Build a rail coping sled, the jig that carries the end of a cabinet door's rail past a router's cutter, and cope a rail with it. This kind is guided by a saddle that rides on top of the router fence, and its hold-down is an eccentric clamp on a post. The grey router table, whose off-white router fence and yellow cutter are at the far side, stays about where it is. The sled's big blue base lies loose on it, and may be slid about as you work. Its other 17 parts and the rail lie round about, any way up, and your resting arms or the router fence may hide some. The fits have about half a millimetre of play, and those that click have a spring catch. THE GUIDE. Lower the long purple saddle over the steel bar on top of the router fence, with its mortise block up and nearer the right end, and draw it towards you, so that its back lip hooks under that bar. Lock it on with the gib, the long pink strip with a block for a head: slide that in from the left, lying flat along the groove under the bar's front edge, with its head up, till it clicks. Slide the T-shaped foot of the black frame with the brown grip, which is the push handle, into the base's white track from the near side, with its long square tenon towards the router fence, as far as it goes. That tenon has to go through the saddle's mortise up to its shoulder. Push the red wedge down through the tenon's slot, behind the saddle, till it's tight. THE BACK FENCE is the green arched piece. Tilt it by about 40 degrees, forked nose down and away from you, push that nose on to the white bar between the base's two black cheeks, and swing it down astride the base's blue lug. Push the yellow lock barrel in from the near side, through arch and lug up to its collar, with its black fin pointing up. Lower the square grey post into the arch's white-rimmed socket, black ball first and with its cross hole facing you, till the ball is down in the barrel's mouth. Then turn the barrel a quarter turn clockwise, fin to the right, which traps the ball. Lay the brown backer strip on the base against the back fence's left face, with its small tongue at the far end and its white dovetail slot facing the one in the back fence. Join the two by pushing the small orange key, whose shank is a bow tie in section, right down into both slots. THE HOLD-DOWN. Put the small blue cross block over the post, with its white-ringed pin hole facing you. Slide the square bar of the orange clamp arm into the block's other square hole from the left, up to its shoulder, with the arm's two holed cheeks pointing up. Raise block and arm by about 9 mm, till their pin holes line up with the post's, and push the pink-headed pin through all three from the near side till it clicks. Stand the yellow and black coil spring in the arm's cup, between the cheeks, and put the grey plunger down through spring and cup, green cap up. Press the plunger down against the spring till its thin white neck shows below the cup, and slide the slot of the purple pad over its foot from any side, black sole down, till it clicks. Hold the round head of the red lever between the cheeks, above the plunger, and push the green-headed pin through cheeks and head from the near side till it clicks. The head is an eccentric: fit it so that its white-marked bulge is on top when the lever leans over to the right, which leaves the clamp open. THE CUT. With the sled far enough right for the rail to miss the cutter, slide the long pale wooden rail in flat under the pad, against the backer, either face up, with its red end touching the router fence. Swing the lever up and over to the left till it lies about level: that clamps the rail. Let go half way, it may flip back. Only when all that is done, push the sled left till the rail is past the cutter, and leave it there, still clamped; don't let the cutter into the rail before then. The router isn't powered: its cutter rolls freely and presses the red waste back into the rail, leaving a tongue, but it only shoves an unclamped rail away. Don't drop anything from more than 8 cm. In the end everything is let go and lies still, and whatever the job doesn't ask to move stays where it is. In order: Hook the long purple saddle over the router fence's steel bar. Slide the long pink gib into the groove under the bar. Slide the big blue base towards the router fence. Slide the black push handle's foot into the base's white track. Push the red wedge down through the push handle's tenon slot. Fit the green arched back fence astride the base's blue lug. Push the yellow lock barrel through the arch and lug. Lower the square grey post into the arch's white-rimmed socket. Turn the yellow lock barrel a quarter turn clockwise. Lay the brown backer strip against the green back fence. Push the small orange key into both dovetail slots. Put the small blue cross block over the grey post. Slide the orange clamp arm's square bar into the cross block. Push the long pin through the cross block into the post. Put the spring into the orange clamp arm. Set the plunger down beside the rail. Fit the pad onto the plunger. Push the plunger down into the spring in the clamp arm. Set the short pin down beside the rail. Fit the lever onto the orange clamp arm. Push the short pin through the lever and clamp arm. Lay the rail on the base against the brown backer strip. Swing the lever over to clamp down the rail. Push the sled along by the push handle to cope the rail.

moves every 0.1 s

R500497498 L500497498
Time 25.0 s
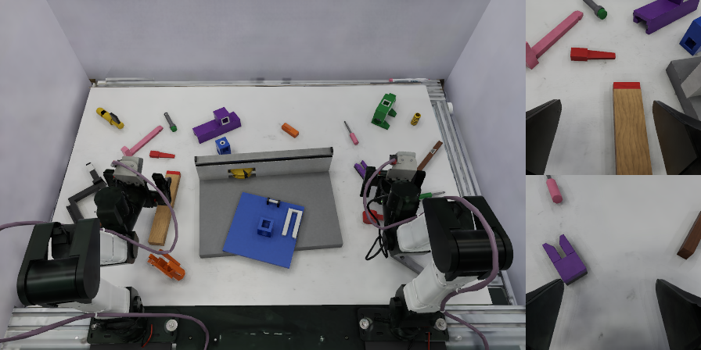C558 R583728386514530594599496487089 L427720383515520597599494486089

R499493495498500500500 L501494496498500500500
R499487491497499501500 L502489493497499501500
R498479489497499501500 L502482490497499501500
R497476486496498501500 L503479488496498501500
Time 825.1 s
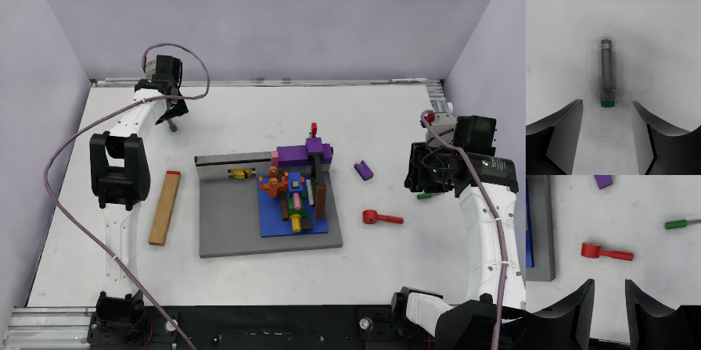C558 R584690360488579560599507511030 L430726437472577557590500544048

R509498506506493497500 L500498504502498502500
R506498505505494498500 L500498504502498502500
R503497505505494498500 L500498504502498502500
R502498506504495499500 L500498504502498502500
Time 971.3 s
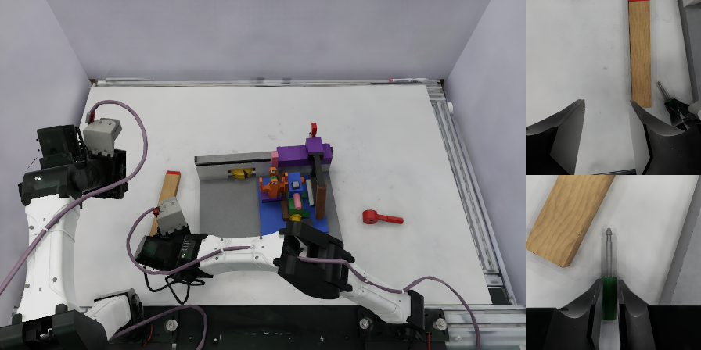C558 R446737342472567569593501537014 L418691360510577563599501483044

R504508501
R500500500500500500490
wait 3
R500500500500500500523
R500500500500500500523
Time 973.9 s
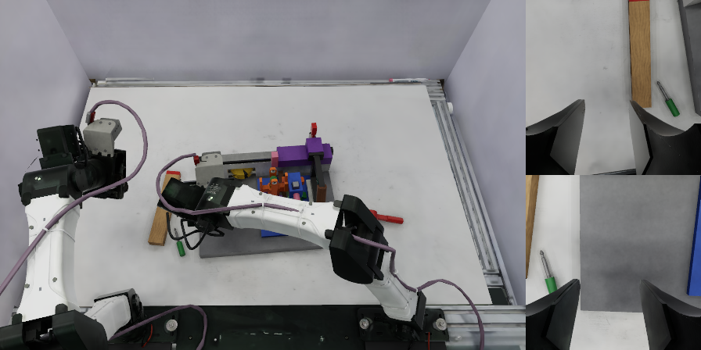C558 R472711354492578562600503509058 L418691360510577563599501483044

R531462505491512507500
R531465504491512507500
R533465506491514508500
R539463508491516509500
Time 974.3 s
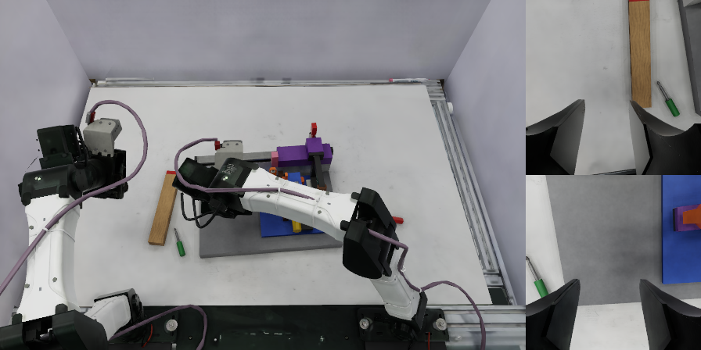C558 R481707356498583556600504497058 L418691360510577563599501483044

R544458511491518510500
R546457510491519511500
R542462505492517510500
R543467503491517510500
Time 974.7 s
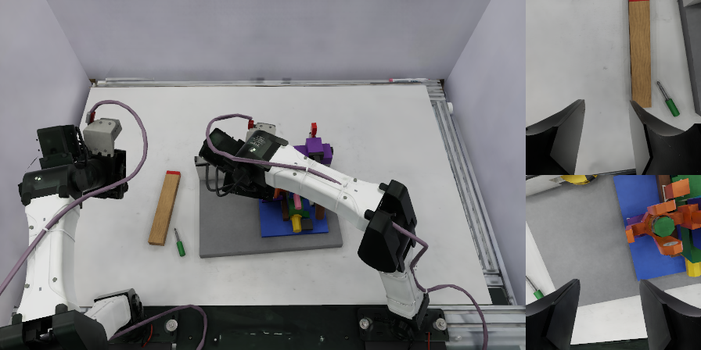C558 R494700362503587550598509480058 L418691360510577563599501483044

R544470501491518510500
R541475499491516509500
R545479498490518509500
R547485495489519508500
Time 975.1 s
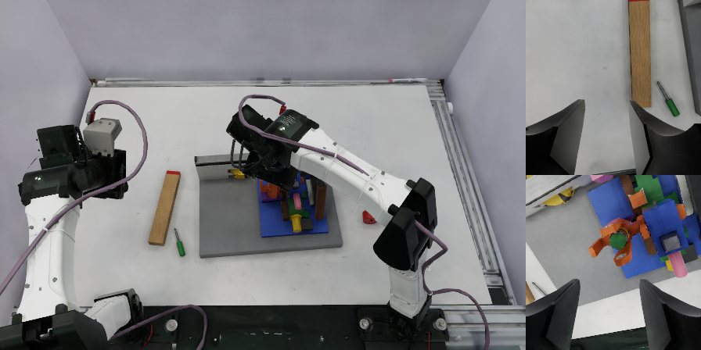C558 R505694365504590544592514464058 L418691360510577563599501483044

R541489493490516507500
R543490493490518508500
R543491492489519509500
R536491491491516508500
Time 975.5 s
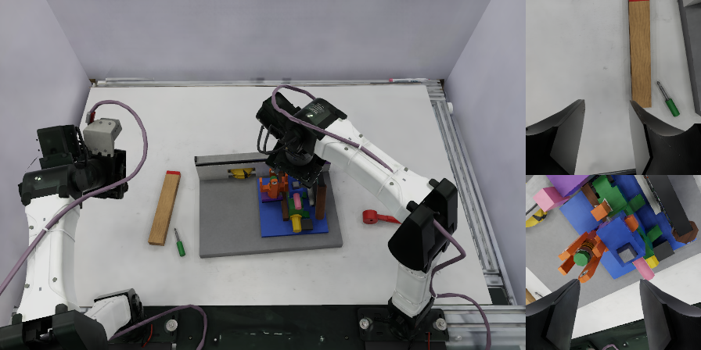C558 R518693367507593535584514448058 L418691360510577563599501483044

R539493491491518509500
R540495489491518510500
R533496489492516509500
R536496491492518510500
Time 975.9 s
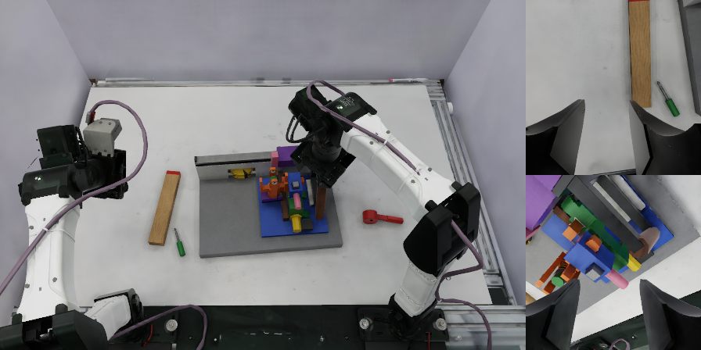C558 R530694367507596528573514433058 L418691360510577563599501483044

R535499490492519511500
R527500488492515509500
R531502490493518510500
R530503491494519512500
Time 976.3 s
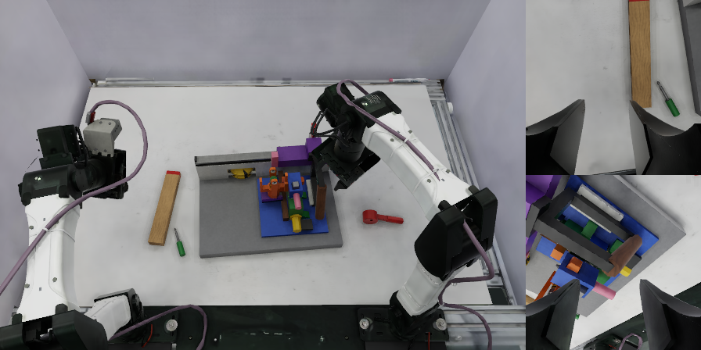C558 R540696366505598519561512422058 L418691360510577563599501483044

R524503489494516510500
R527504492495518511500
R525506493496519512500
R519506491496515511500
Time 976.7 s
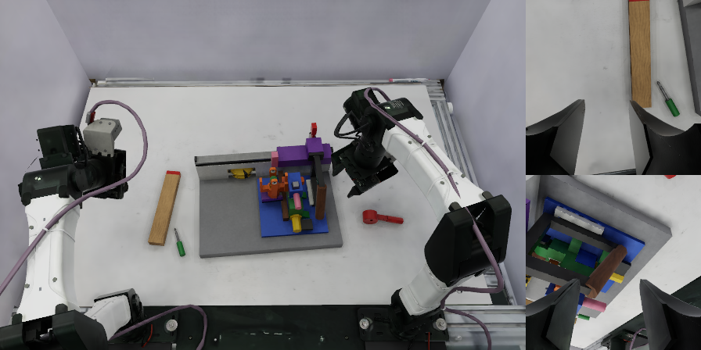C558 R550701364502599512546510412058 L418691360510577563599501483044

R523508492496518511500
R522509494497519512500
R526515491496521513500
R529517492496523513500
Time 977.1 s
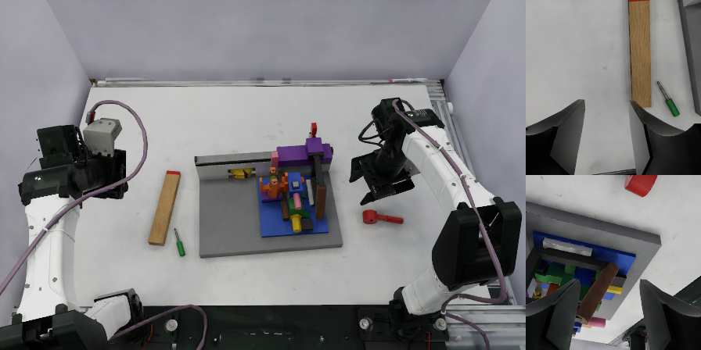C558 R560707362497600506529507404058 L418691360510577563599501483044

R524516494498521513500
R519516495499519513500
R515515495499517512500
R514515497500517512500
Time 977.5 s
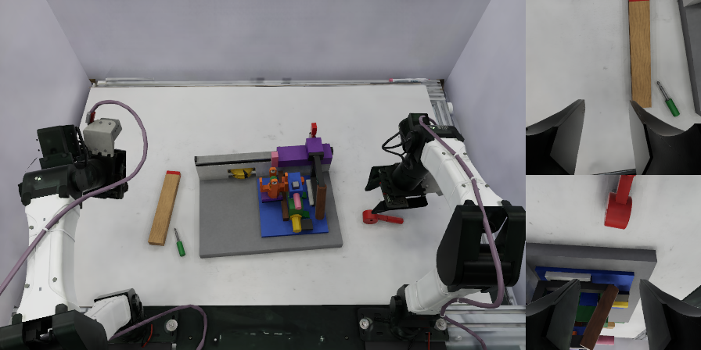C558 R569715360490599503510504401058 L418691360510577563599501483044

R511514497500515511500
R510513498500514510500
R504507499501511508500
R502506500501509507500
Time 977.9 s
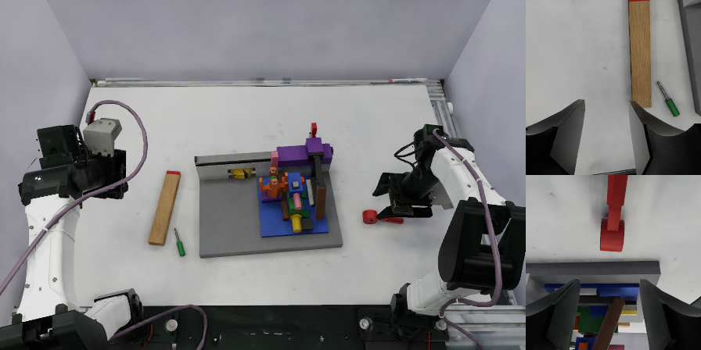C558 R573720360485599504499503400058 L418691360510577563599501483044

R500507499501508507500
R501508498500508507500
R500505498499507506500
R498504499500505506500
